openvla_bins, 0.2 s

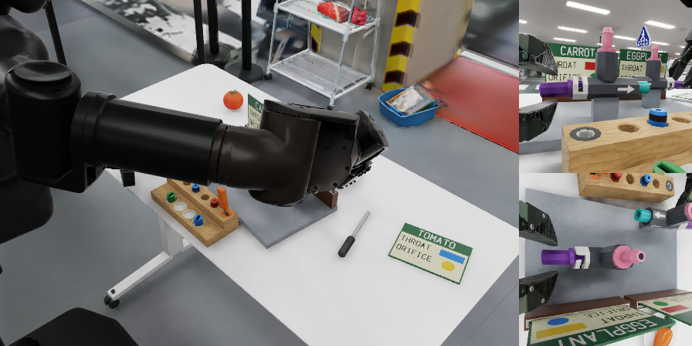R 91 54 1209, -32 38 87, 81 -37 46, 36. L -156 -68 1356, 96 -6 27, -11 81 57, 35. Camera 890, 1 -77 -64

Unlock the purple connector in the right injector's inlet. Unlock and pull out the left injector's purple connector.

127 128 128 128 128 128 95 129 128 128 128 128 128 96
